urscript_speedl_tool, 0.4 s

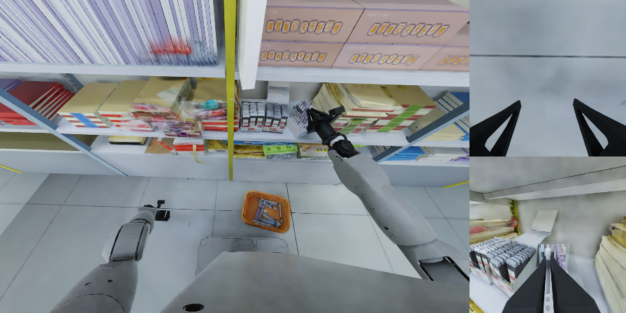R 339 414 497, -36 -13 92, 93 0 36, 7. L -513 1103 156, 0 100 0, 100 0 -1, 89. Base. Camera 1153, 1 85 53, 100 -1 0

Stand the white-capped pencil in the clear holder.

speedl(in_tool([-0.014, -0.003, 0.006, 0.01, -0.04, 0.00]), a=5) # right
rq_move(248) # right
speedl(in_tool([0.000, 0.000, 0.000, 0.00, 0.00, 0.00]), a=5) # left
rq_move(3) # left
set_base([0.000, 0.000, 0.000])
